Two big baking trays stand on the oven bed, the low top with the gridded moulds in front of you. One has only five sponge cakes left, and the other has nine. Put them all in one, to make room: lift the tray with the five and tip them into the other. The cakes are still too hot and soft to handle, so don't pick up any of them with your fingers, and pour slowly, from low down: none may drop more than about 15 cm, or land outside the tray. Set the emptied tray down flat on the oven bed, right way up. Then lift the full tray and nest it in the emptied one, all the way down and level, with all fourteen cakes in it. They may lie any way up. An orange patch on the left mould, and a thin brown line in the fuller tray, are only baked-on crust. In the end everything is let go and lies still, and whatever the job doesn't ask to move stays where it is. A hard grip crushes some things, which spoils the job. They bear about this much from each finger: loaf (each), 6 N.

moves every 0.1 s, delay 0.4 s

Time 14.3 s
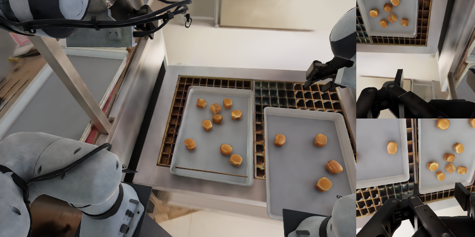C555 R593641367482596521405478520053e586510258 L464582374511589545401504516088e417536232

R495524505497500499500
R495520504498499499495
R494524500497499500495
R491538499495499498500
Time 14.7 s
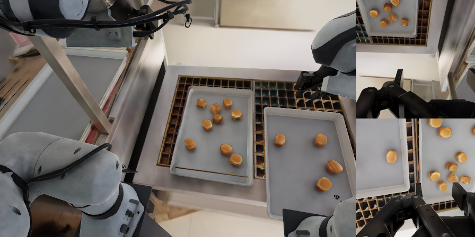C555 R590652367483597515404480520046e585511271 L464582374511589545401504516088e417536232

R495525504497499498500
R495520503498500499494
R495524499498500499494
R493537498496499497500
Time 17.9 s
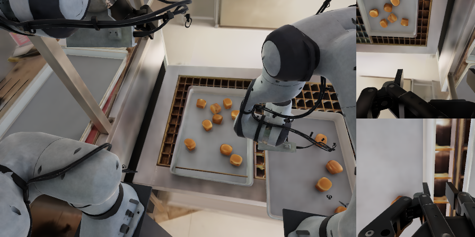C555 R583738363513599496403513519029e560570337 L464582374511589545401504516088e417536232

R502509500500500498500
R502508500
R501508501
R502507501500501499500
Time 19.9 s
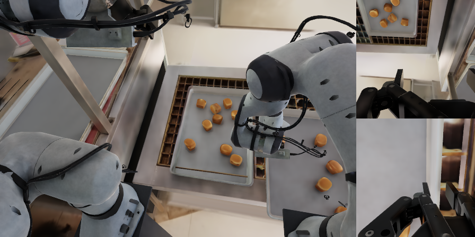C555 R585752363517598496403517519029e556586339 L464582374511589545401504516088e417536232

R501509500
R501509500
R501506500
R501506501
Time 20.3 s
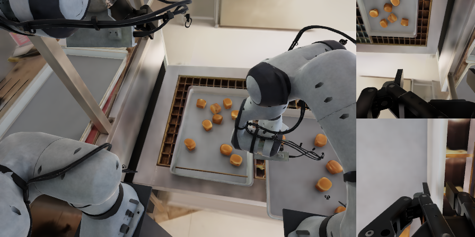C555 R586757363517598496403517519029e557591339 L464582374511589545401504516088e417536232

R500507501
R500507500
R500504500500500500471
R500500501500500500471
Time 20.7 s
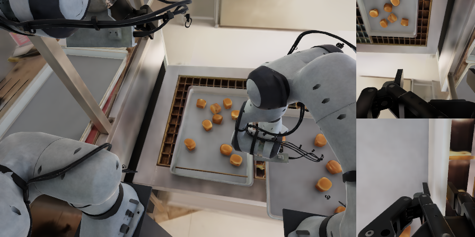C555 R586759363517598496403517519029e557594339 L464582374511589545401504516088e417536232

R500500501500500500474
R500500499500500500485
R500500499500500500485
R500500499500500500485
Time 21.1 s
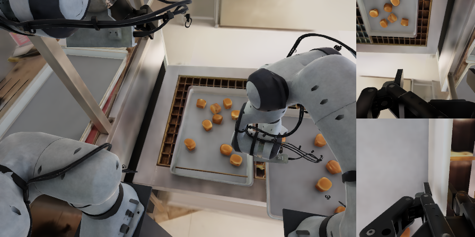C555 R586760363517598496403517519015e557595339 L464582374511589545401504516088e417536232

hold
hold
hold
hold
hold
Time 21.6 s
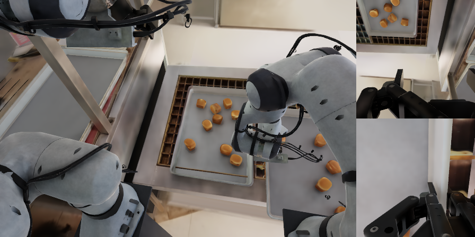C555 R586760363517598496403518519015e557594339 L464582374511589545401504516088e417536232

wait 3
R501494500
R501488500
R504474500
R505465500
R508460499500500501490
R509460499500500502488
R510464499501499504488
R510467499501499504488
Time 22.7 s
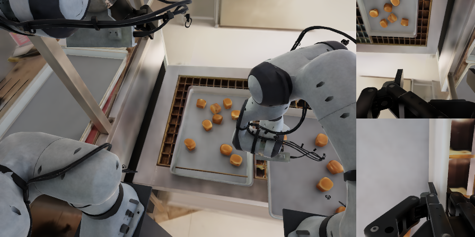C555 R587752363517598496403517520012e559587339 L464582374511589545401504516088e417536232

R509474499501500504490
R508478500501500503490
R505481500501499503490
R506482500501499503490
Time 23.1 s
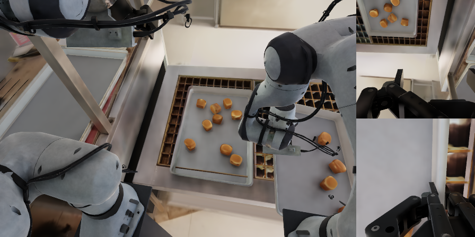C555 R591738362512599496403512519011e567572339 L464582374511589545401504516088e417536232

R507482500501500503490
R507483501501500503490
R507483500501500503490
R507483500502500503490
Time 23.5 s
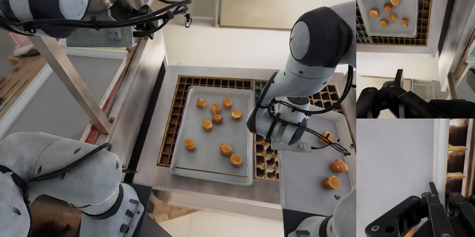C555 R594730361506600497402507519011e577563337 L464582374511589545401504516088e417536232

R508483500502500503490
R508483500501500503490
R508484500501500503490
R508484499501499504490
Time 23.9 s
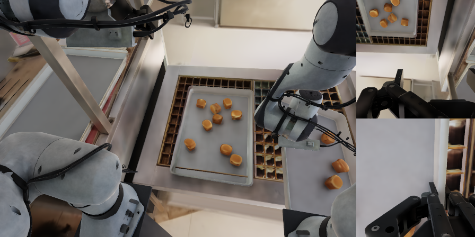C555 R596724361502600498402503520011e584557335 L464582374511589545401504516088e417536232

R508484499501499504490
R510483500501500504490
R509483500501500504490
R509484499502500504490
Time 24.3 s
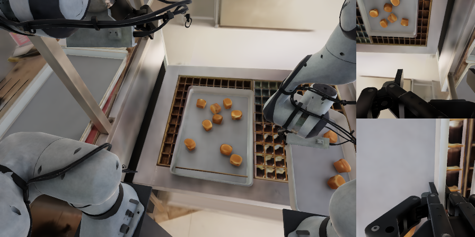C555 R600718360496600500402496520011e593550330 L464582374511589545401504516088e417536232

R510483499502500504490
R511483499501500504490
R513481499501500505490
R515479499501500506490
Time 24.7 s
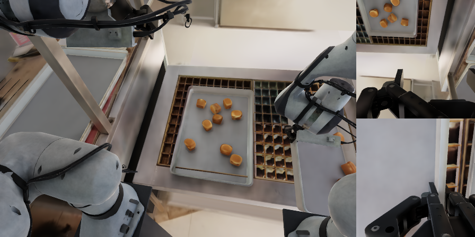C555 R604712359490600501402490520011e601544325 L464582374511589545401504516088e417536232

R520475497502500507490
R524473496502499508490
R528471495502499509490
R531471496502500510490
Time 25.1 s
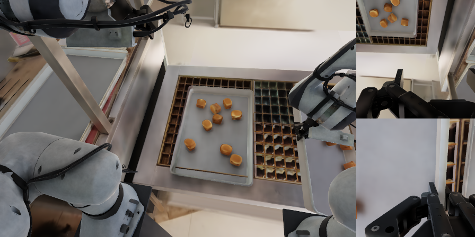C555 R609705359484599502403484520011e607539318 L464582374511589545401504516088e417536232

R532472497503500511490e519487467
R532474496503500511490e518492471
R530474497502500510490
R527473498502500508490
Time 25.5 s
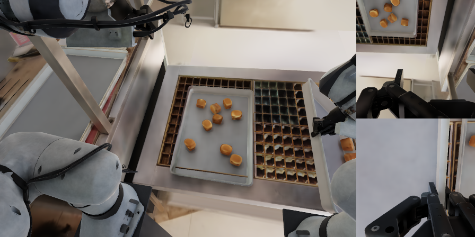C555 R622693356469595505407469519012e616532304 L464582374511589545401504516088e417536232

R517469502501499506490
R511465503501499505490
R500464508501500504490
R494466513
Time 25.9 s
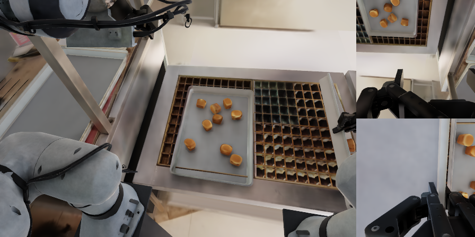C555 R633684354458590508411457518012e620528295 L464582374511589545401504516088e417536232

R489475513
R489482510
R497491505
R500495503
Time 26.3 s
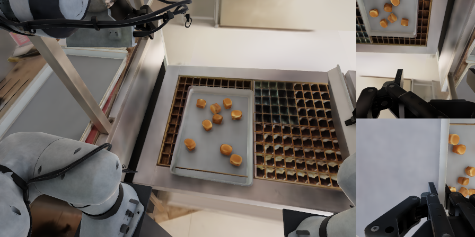C555 R634671356453588508414452517012e616524290 L464582374511589545401504516088e417536232

R501496503
R501496504
R501496504
R500496503
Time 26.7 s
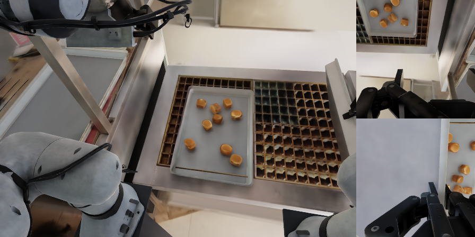C555 R632668357453588508414452517012e613522289 L464582374511589545401504516088e417536232

R499497501
hold
hold
hold
hold
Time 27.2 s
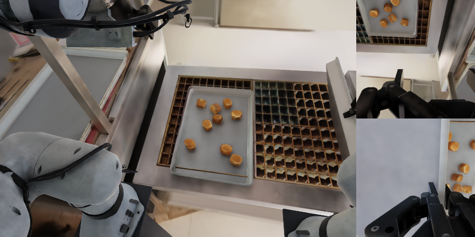C555 R632667358453588509414452517012e613522289 L464582374511589545401504516088e417536232

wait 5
R494499505
R489498510
R479496518
R474494522
R483496514
R484496512500500501490
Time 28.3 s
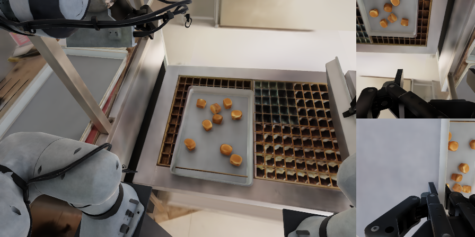C555 R630667359453588509414452517012e612521290 L464582374511589545401504516088e417536232

R482496514
R471494522
R479496517
R484497513
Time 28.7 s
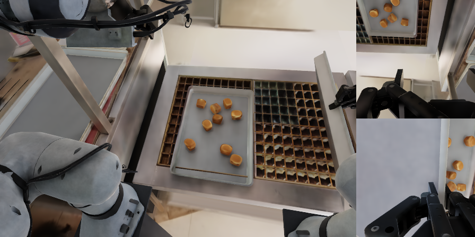C555 R622665366453588509414452517012e609521291 L464582374511589545401504516088e417536232

R483497512
R470495520
R477496516
R482497513
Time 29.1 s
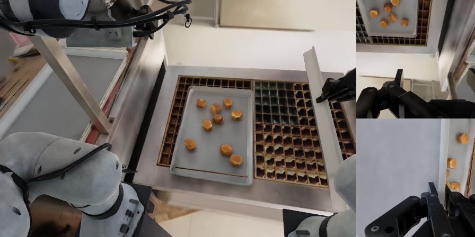C555 R613663373452587509414451517012e606521293 L464582374511589545401504516088e417536232

R481498512
R468496519
R476497515
R481499512
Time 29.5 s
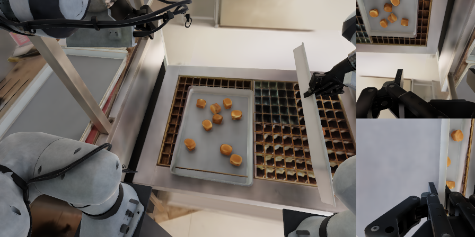C555 R602661379452587509414451517012e603521295 L464582374511589545401504516088e417536232

R481500511500501501490
R467498517
R475498513
R480499510
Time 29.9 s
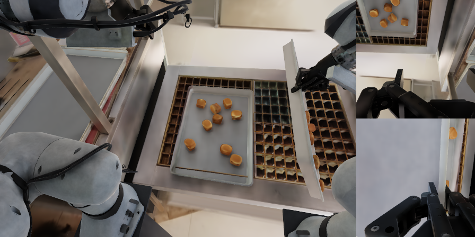C555 R592660385452587509414451517012e601521297 L464582374511589545401504516088e417536232

R479500510
R465499514
R474499512
R480500509501500501490
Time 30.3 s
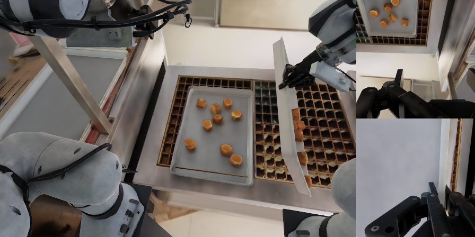C555 R581659389452587509415451517012e599521299 L464582374511589545401504516088e417536232

R479501509
R465500512
R473499510
R478500508
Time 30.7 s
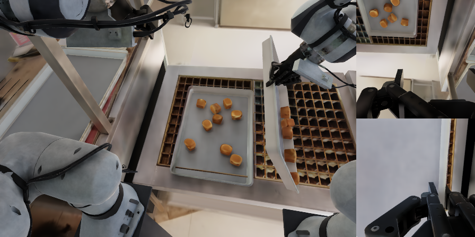C555 R570659393451587509415451517012e596522302 L464582374511589545401504516088e417536232

R478501509
R464501512
R473500509
R480500508
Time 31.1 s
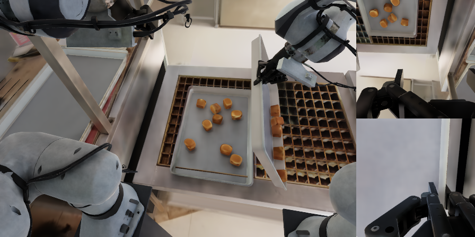C555 R559659396451587509415450517012e594524304 L464582374511589545401504516088e417536232

R479500509
R465500512500500501490
R472500508
R479501507
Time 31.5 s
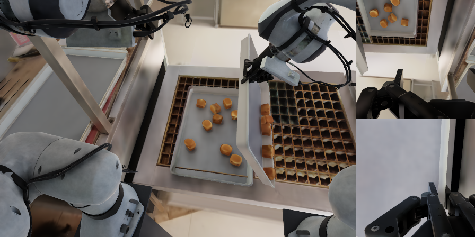C555 R549659399451587509415450517012e592525307 L464582374511589545401504516088e417536232

R479501509
R464500512
R473500509
R479500508
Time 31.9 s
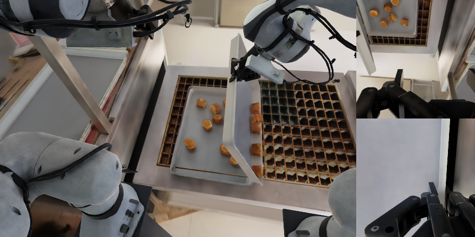C555 R538658401450586509415449517012e589527311 L464582374511589545401504516088e417536232

R479501509
R464500511500500501490
R472500507
R480501508
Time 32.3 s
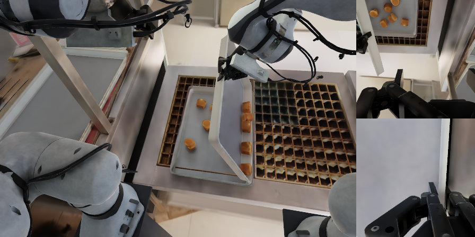C555 R526658404450586509415449517012e586529314 L464582374511589545401504516088e417536232

R479501510
R463500511
R472500507
R480500507500500501490
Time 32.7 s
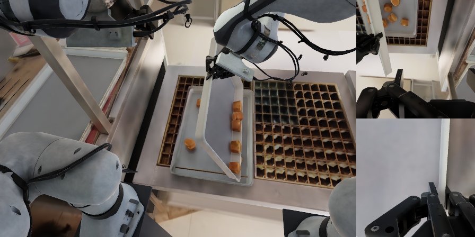C555 R515658407450586509416449517012e581532317 L464582374511589545401504516088e417536232

R480500510
R464499511e481512509
R471500506
R477500506501501501490
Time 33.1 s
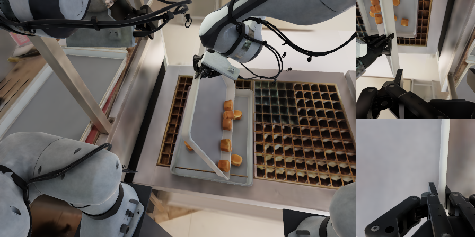C555 R502658410449586509416448516012e575535320 L464582374511589545401504516088e417536232

R479500509501501502490
R467499511501500503490
R460498509500500505490
R464498509501501505490
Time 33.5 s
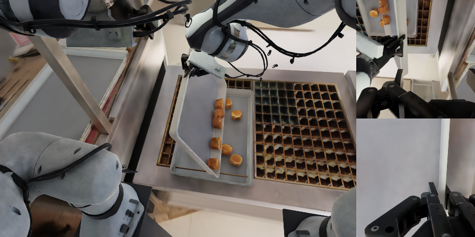C555 R491657412448585510417447516012e570539323 L464582374511589545401504516088e417536232

R478499509501501504490
R485497506501500506490
R489494503501500510490
R502492502502500512490
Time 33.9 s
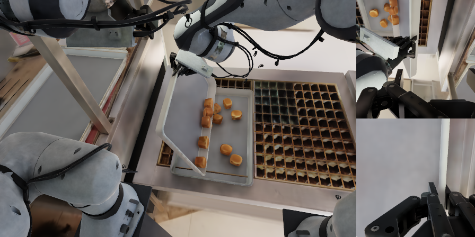C555 R476656415443582511420442516012e568543325 L464582374511589545401504516088e417536232

R513494500503500512490
R522494496502500511490
R523492495502500511490
R523492496502500510490
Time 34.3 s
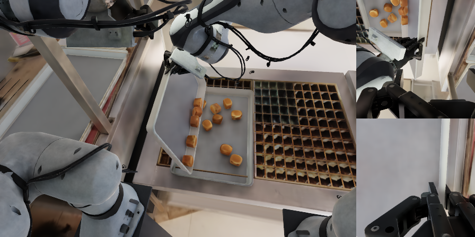C555 R473654416435575512426434515012e572546328 L464582374511589545401504516088e417536232

R522492496502501510490
R518493496502501510490
R515493497503500510490
R510494498502500510490
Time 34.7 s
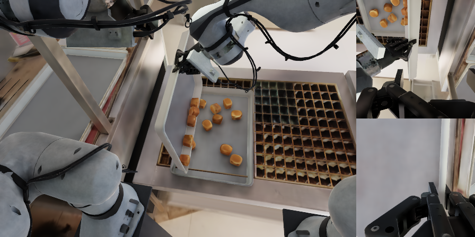C555 R484652414425564514437423512012e589548329 L464582374511589545401504516088e417536232

R506493500502501510490
R502493500502501510490
R502493501502501509490
R502493501502500509490e521518500
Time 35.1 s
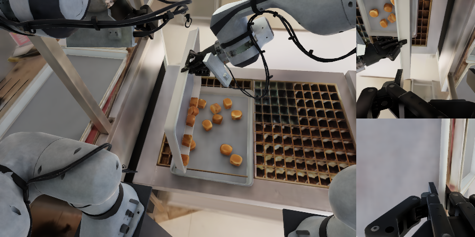C555 R490651413418556515445417511012e601552330 L464582374511589545401504516088e417536232

R502492501502500509490
R505491500502500510490
R509492500501501509490
R515492498502500509490
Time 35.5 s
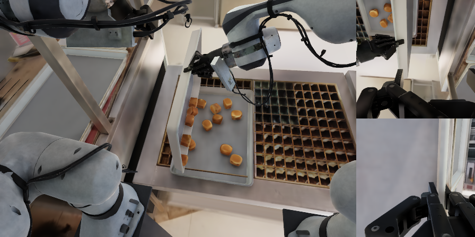C555 R492651413413546516455411509012e611559330 L464582374511589545401504516088e417536232

R516491497502500508490
R515491497502500508490
R515493498501501508490
R514492498501500509490
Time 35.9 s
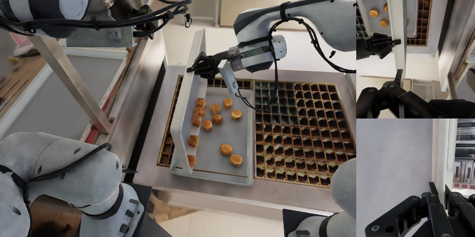C555 R497650412408536517465407507011e620566328 L464582374511589545401504516088e417536232

R515492498502500509490
R516492497502500508490
R515494497502500507490
R514494497502500508490
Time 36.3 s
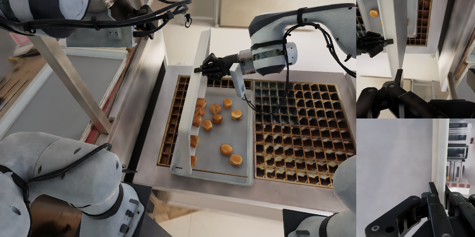C555 R504650410405527518473404506011e628570325 L464582374511589545401504516088e417536232

R514493498502500508490
R516494498502500508490
R516494497502500508490
R508493499501500506490
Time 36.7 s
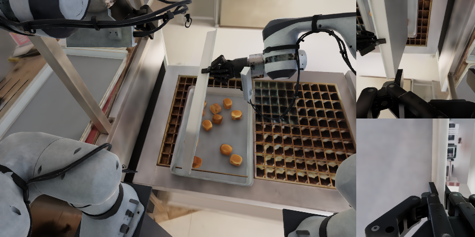C555 R510650409404521518480402504011e633574321 L464582374511589545401504516088e417536232

R506494499501500506490
R506494499501500505490
R509494500501500506490
R509494500502500505490
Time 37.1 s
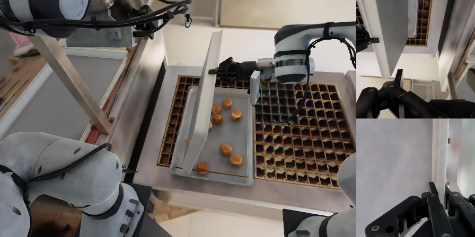C555 R516651408403513519487401503011e638578318 L464582374511589545401504516088e417536232

R506494500502500505490
R504494500501500505490
R506495500501500505490
R506494500501500505490
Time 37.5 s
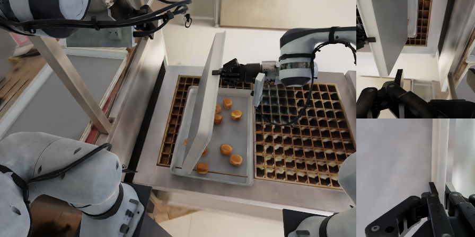C555 R520651407402509518491400502011e640580316 L464582374511589545401504516088e417536232

R502493501501501504490
R499493501
R498493501e500500500
R499492502e500499500
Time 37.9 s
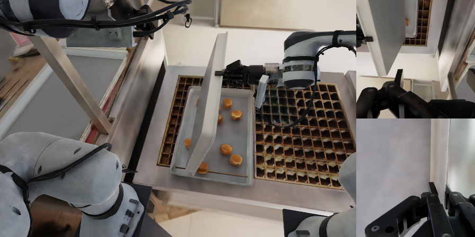C555 R522652407402506518494400502012e642582315 L464582374511589545401504516088e417536232

R499492501
R499495501
R500498501
hold
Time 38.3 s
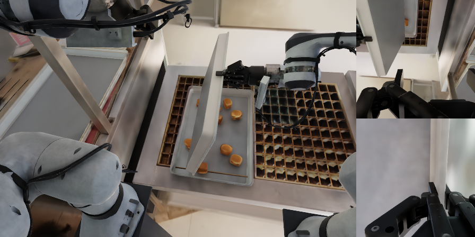C555 R522651407402505519496400501012e642582315 L464582374511589545401504516088e417536232

hold
hold
hold
hold
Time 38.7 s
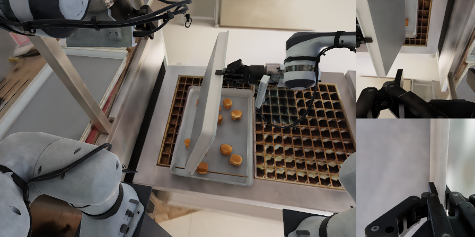C555 R522651407402504519497400501012e642582315 L464582374511589545401504516088e417536232

hold
R503498499500500497490
R506497498499500495490
R509495497499499493490
R509494497498499493490
R508496498498500493490
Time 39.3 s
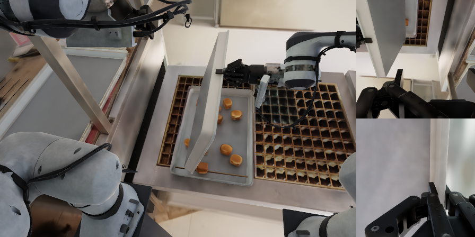C555 R522650407402504519496400501012e642580314 L464582374511589545401504516088e417536232

R507497498498500492490
R506494497499500492490
R505491498498500492490
R505482496498500490490
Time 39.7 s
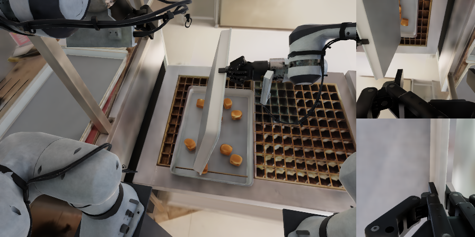C555 R525648406403514519487401503012e641572313 L464582374511589545401504516088e417536232

R506476494498500489490
R517476490497500486490
R527482488496501485490
R535493486497501484490
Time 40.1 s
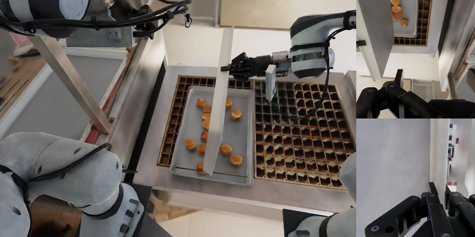C555 R527643405405527518474404505012e637558309 L464582374511589545401504516088e417536232

R536499486497500484490
R533504488497500484490
R531505490497500484490
R532506490497500485490
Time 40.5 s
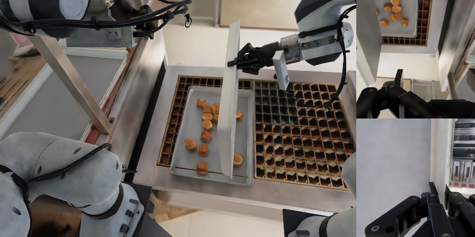C555 R536637401412544517457410509012e630541302 L464582374511589545401504516088e417536232

R535506489497500485490
R526504494498501490490e478483490
R525504496500501492490
R527505494500501493490
